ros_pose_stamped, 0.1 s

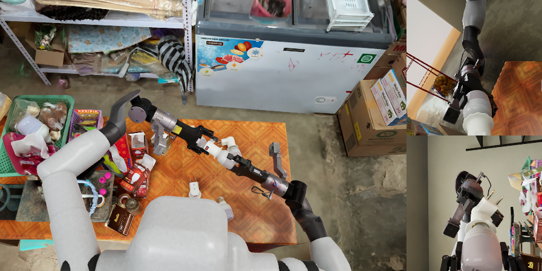R 369 -107 231, 37 90 23, -3 26 -97, 50. L 419 -40 242, -31 -88 -35, -47 47 -75, 54. Camera -26 -31 1240, 43 1 -90, 3 -100 0
right_pose: {position: {x: 0.3690, y: -0.1072, z: 0.2306}, orientation: {x: -0.601, y: 0.159, z: -0.104, w: 0.777}}
right_gripper: {position: 0.0498}
left_pose: {position: {x: 0.4186, y: -0.0397, z: 0.2421}, orientation: {x: 0.124, y: -0.813, z: 0.500, w: 0.270}}
left_gripper: {position: 0.0537}

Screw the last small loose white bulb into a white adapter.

right_pose: {position: {x: 0.3684, y: -0.1082, z: 0.2297}, orientation: {x: -0.601, y: 0.160, z: -0.105, w: 0.776}}
right_gripper: {position: 0.0400}
left_pose: {position: {x: 0.4183, y: -0.0403, z: 0.2429}, orientation: {x: 0.124, y: -0.813, z: 0.500, w: 0.270}}
left_gripper: {position: 0.0544}
